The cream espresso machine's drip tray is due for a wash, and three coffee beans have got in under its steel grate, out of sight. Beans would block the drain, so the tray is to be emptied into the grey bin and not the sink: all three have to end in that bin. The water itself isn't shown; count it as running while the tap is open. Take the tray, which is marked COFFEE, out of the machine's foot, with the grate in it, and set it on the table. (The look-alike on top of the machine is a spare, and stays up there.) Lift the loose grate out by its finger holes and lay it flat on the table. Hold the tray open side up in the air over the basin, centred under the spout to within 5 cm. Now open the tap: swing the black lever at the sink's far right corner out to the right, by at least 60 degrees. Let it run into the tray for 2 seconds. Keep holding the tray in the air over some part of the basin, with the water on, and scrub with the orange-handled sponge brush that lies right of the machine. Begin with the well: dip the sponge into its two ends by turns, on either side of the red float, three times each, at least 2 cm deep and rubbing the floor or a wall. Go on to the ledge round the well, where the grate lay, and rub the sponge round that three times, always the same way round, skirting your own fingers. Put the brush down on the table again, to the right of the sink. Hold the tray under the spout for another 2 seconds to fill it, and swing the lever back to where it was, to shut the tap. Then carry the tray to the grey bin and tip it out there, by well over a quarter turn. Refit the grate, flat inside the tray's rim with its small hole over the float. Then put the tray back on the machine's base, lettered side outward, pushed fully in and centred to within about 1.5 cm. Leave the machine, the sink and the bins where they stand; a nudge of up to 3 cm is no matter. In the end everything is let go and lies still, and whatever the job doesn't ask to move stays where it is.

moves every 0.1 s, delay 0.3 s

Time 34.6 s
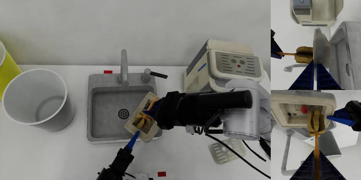C565 R521644295445581520456492410013e619620267 L520670284555500584500600500008e482634168

R507490497
R503478504501499499490
R505475515504500498490
R510480521505500497490
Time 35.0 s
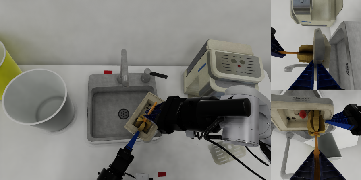C565 R522646293446582520455492411013e620621266 L520670283555500584500600500008e482634168

R508490514503500497490
R502497504
hold
hold
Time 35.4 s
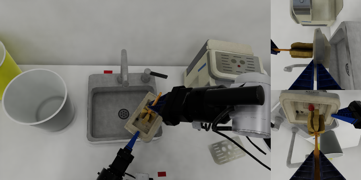C565 R524638299448582524456498410013e619616270 L520670283555500584500600500008e482634168

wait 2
R497501486498500498490
R495502474496500495490
R493502469496499494490
R494504470497499494490e491485511
R495505476498499496490e499483510
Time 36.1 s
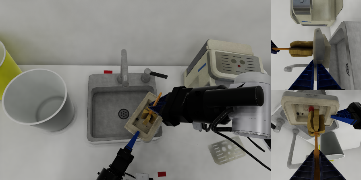C565 R525638296451584522455497411013e618614271 L520670284555500584500600500008e482634168

R497505484
R505504498502499497490
R512503510504498496490e512484505
R518502522504500497490e522481505
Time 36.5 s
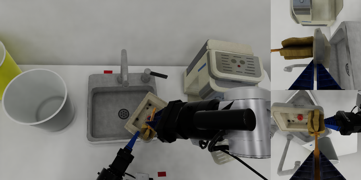C565 R523640285457588519455497411013e614610275 L520670283555500584500600500008e482634168

R522502528503501497490
R524502528502500498490
R524501528503500500490
R525501527504501502490
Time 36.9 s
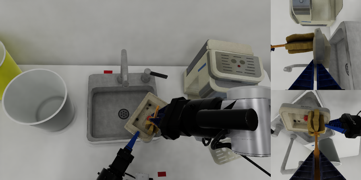C565 R527641290460589522456503410013e619605276 L520671283555500584500600500008e482634168

R526500525505501503490
R522500521507501505490
R517500518508500507490
R501502513507500507490
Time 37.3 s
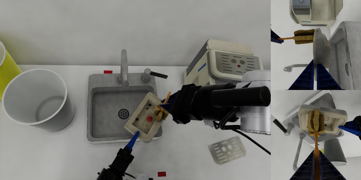C565 R536640302458587527457507410013e629604273 L520671283555500584500600500008e482634168

R489503512506501505490
R482502510504499505490
R484501513502499506490
R485501513499500506490
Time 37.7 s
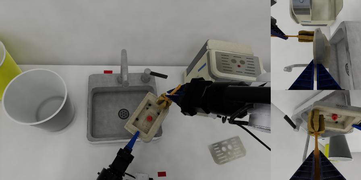C565 R539640309450579536455513411013e638608267 L520671283555500584500600500008e482634168

R484502512496500506490
R482502499495500504490
R481503487495500502490
R479503476494499502490
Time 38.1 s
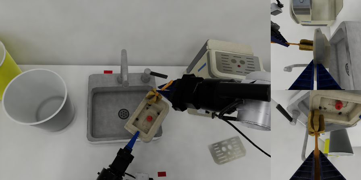C565 R531640314443574536456510411013e634611267 L520670284555500584500600500008e482634168

R481502473494499503490
R480501472495499502490e485513498
R479502472494499501490e481513499
R479500473494499500490
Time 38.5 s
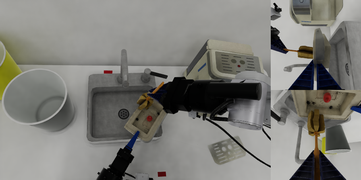C565 R525640310441574531455501411013e629613269 L520670284555500584500600500008e482634168

R481500476495499498490
R484499479496498496490
R489500483496499495490
R504501497496499493490
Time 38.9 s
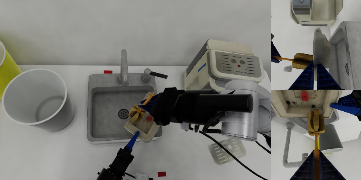C565 R516640298440576525455493411012e621616269 L520670283555500584500600500008e482634168

R517502510496499491490
R522502509497501490490
R519502499497501490490
R516502487498500492490
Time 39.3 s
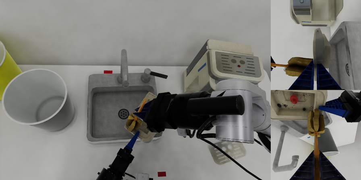C565 R514640293446582518457492410013e614613273 L520670283555500583500600500008e482634168

R515501482499500494490
R507500474501499498490
R499501470503499500490
R504503487504498498490e507489504
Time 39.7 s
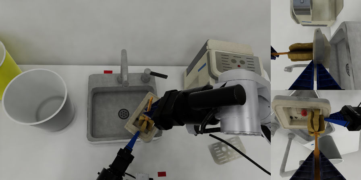C565 R522641292457589516454494411013e614608275 L520670283555500583500600500008e482634168

R511503505505498496490e514482506
R519502522504500496490
R521502526503500497490
R524501529502501499490
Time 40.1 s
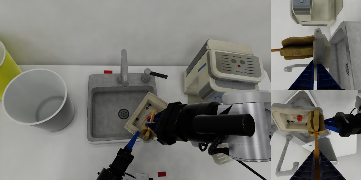C565 R523641285458589520456499410013e616606276 L520670284555500584500600500008e482634168

R525501527502501500490
R526501527504501502490
R525501525505500504490
R522501521507501505490
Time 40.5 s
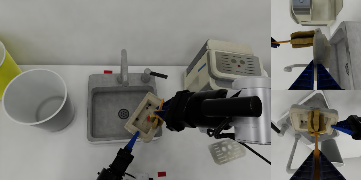C565 R531640296460589524457505410013e624603275 L520670284555500584500600500008e482634168

R518500519508501507490
R502502513507500506490
R489503511506500504490
R482502510504499506490
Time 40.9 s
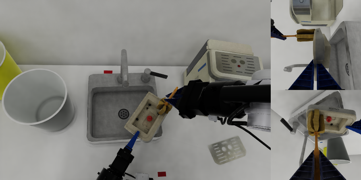C565 R539640305455584531456509411013e635604271 L520670284555500584500600500008e482634168

R484501513502500507490
R485502514499500506490
R483502512496500506490
R482503499495500504490
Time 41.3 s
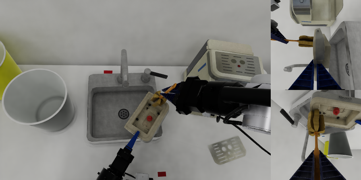C565 R535640311446576538456513411013e636608267 L520670284555500584500600500008e482634168

R481503486495500501490
R480503476494499502490
R481501473494498503490
R481502472495499502490
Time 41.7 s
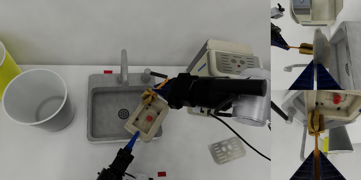C565 R528640313441574534454505411013e632611268 L520670283555500584500600500008e482634168

R479502471495499501490e481513500
R486501481497498500490e486510499
R496501494
hold
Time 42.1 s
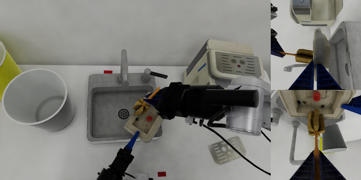C565 R520640303439574528455497411013e627613269 L520671283555500584500600500008e482634168

hold
hold
hold
R492500491497500499490
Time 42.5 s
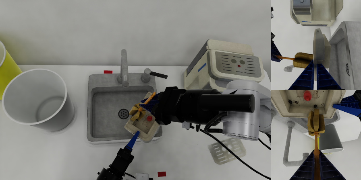C565 R517640300439575526456495410013e623615269 L520670283555500584500600500008e482634168

R483499482495499498490
R482499480496498496490
R488499483496499495490
R504500497496499493490
R517500510497499491490
R522501509497501490490
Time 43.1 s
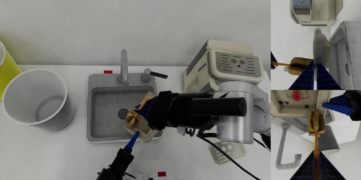C565 R513640294442578522456492410012e617614272 L520670283555500584500600500008e482634168

R518501499497501491490
R515501488498500493490
R515499483500500494490
R506499475502499497490
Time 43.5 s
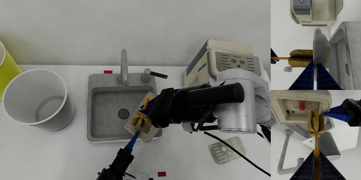C565 R518640294452586516456493410013e615609275 L520670283555500583500600500008e482634168

R498500471503498500490
R503501486504498499490e506492503
R511502505505499496490e512484505
R518501521505500496490
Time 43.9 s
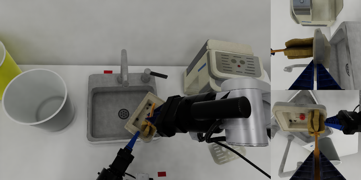C565 R523640287458589517455496411013e615607276 L520670283555500583500600500008e482634168

R521501527503499498490
R524501530503501499490
R524501529503501500490
R524500527504501502490
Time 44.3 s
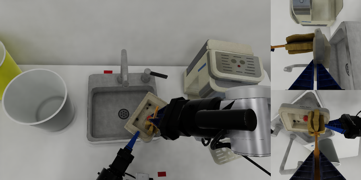C565 R527640290460589521457503410013e619603276 L520670283555500584500600500008e482634168

R525499526505501503490
R521499522507500505490
R517499520509500507490
R502501515508500506490
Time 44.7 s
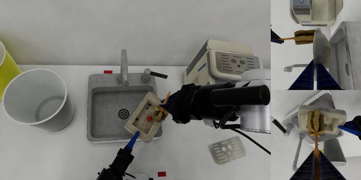C565 R536640302458587526457506410013e630603273 L520670283555500584500600500008e482634168

R488502511506500505490
R481501510504500506490
R483501513502500507490
R484500514499499506490
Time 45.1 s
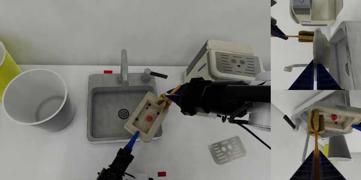C565 R539640309450579535456512411013e638606268 L520670284555500584500600500008e482634168

R484501513497500506490
R481500499496500504490
R480502486495500501490
R479501477495499502490e484511501
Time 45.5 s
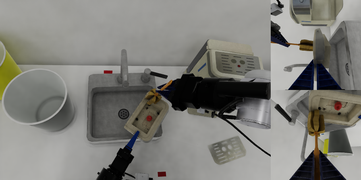C565 R531640314443574535456509411013e634610268 L520670284555500584500600500008e482634168

R481501473495499504490e488514497
R480500472494499503490
R479500472494499501490
R478499474495499499490
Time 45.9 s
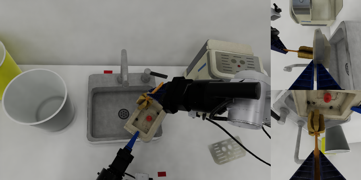C565 R523640308440574530456501410013e628612269 L519671283555500584500600500008e482634168

R479499476496498498490
R484498480497498496490
R489499484496499494490
R503499497496499493490e487492508
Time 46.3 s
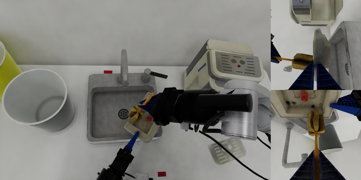C565 R515640298439576524456493411012e621614270 L520671283555500584500600500008e482634168

R517500510497499492490e497490506
R521501508497501491490
R518502499497501490490
R516501488498500492490
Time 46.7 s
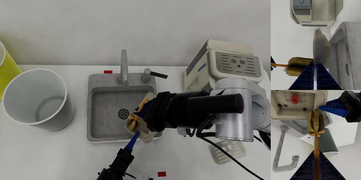C565 R513640293445581519457492410012e615612273 L520670283555500583500600500008e482634168

R515500483499500494490
R506500475502499497490
R498500470504499500490e502494502
R503501485504498499490e508488504
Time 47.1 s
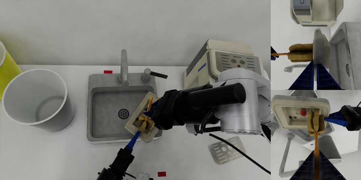C565 R521641292457589515455494411013e614608276 L520670283555500583500600500008e482634168

R512502507506497496490
R518501521505499496490
R521501527503500497490
R523501530502501499490
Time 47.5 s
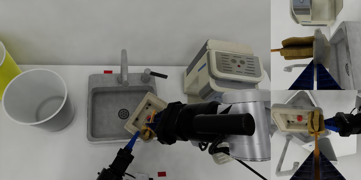C565 R523641285458589519456499410013e617605276 L520670283555500584500600500008e482634168

R524500529503501500490
R525500527504501502490
R525500526505501504490
R515501514503501502490
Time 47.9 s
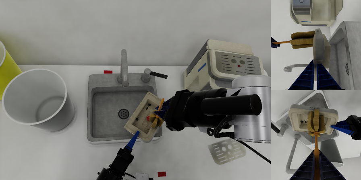C565 R531640296460589523458505409013e624603275 L520670284555500584500600500008e482634168

R505500504
hold
hold
R503487503502499499490
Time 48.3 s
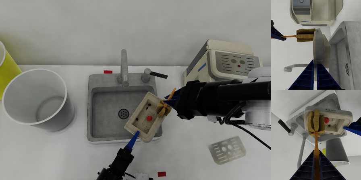C565 R538640304457586528457507410013e633603272 L520670284555500584500600500008e482634168

R505474506503497498490
R521496497503490492490
R538526487502485485490
R544544478501484482490
R544548476500484482490
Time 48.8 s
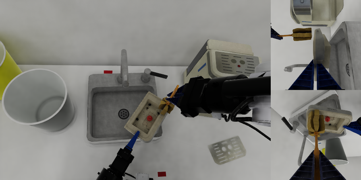C565 R540636304459587528462511408013e634600273 L520670283555500583500600500008e482634168

R544547475501483483490
R545544476502484483490e519508481
R548539474504484484490e523507477
R550535473506484485490
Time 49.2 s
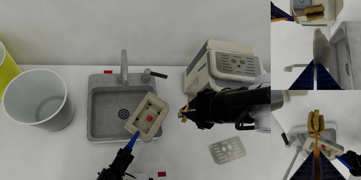C565 R559653297476594523489520403013e642600268 L520670284555500584500600500008e482634168

R552531473508484486490 L491500505500497500492
R553528472508484487490 L482500510500495500492
R557531480509484487490 L475501515500494501492
R559534489510482486490 L472502516500493501492
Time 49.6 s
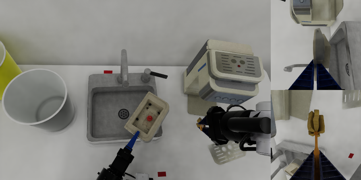C565 R577667290491596526514527405013e651601260 L520670284555500584500600500008e482634168

R562525492511481482490e524485456 L471501517500492500492
R562514493512481481490e519481459 L472502516499492500492
R558511505512480481490 L472502516499493500492
R557512516512480480490 L471501516500493500492
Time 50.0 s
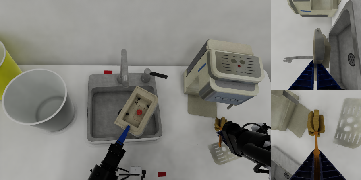C565 R605681285503589545549537421013e666595242 L509670289547500588499600501008e482635170

R559513524513480479490 L473501515500493500492
R559515524513480479490 L477502514500494500492
R560516525513480479490 L487502508500497500492
R561516525513480478490 L495502502
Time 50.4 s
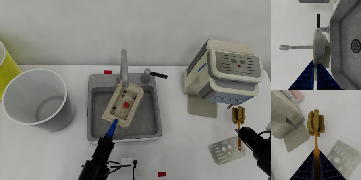C565 R628685291510575565579534449013e672588230 L497670296538500593500600501008e482636172

R559519527512481479490e497524486
R556523528511482480490e493535487
R542529530508490487490
R526536530503496493490
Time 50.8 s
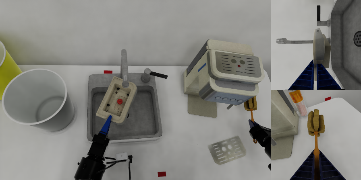C565 R651691304506556583598514484012e672591226 L493670298534499594499600501008e482638174

R509526521502498497490
R506516508
R501509501
R500502502
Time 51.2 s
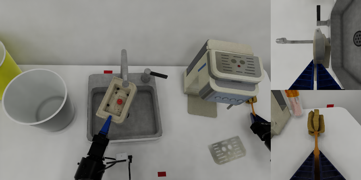C565 R663703316501546589600501499012e668606225 L493670298534500594500600501008e482638174

hold
hold
hold
hold
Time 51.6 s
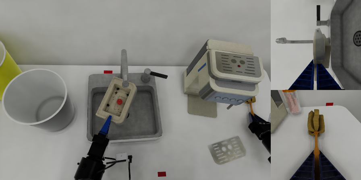C565 R665706317502546589600499498012e665610226 L493670298534500594500600501008e482638174

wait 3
R500500500500500500522
R500500500500500500522
R500500500500500500516
hold
hold
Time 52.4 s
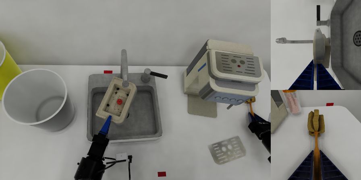C565 R664706318501546589600499499024e665610226 L493670298534500594500600501008e482638174

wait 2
R500491495
R500482490
R499479487
R497480487
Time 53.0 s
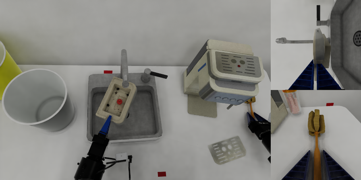C565 R664706317501546589600499499033e666609226 L493670298534500594500600501008e482638174

R498488492
R499496497
hold
hold
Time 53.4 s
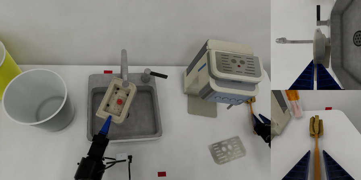C565 R664698313501546589600499499033e670602223 L493670298534500594500600501008e482638174

hold
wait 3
R490497495500501500467
R478494489500501500467
R458490481501501501481
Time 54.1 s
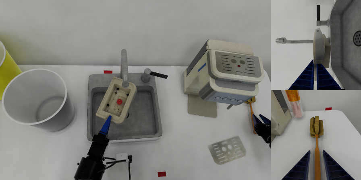C565 R664697313501546589600499499033e670601223 L493670298534500594500600501008e482638174

R448486475501502501500
R440487473
R440486476
R437486482e493519487
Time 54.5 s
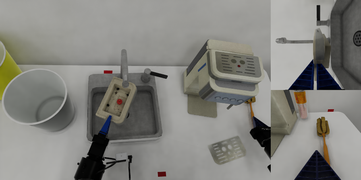C565 R657694308504545589600497497000e671600221 L493670298534500594500600501008e482638174

R436486486499498502500e490524488
R436485494498496502500
R436486500497493502500
R434485506498491502500
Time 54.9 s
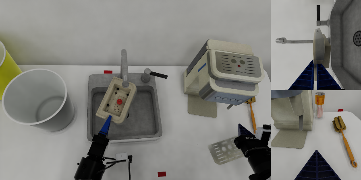C565 R629688297504545589600498497000e669606217 L493670298534500594500600501008e482638174

R436486508497491501500e480530509
R436485511497492502500e475532512
R438483515497493502500
R440481522497494501500
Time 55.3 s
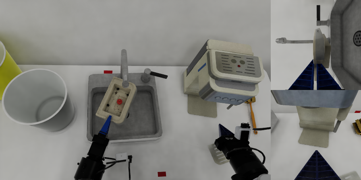C565 R603683296495550587600498508000e663616220 L493670298534500594500600501008e482638174

R442480528497496501500
R450479538497500501500e450526539
R457479545496503500500e445520540
R465478551496506500500
